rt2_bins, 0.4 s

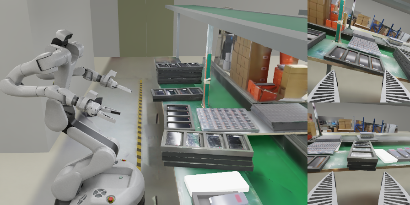R 220 -269 231, 93 -2 -36, -1 -100 3, 119. L 215 267 220, 93 1 -38, 13 -95 28, 119. Base. Camera 565 -1771 878, -8 94 -34, 100 8 0

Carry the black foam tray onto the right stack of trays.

0 128 128 128 128 128 128 2 128 128 128 128 128 128 3 136 130 128
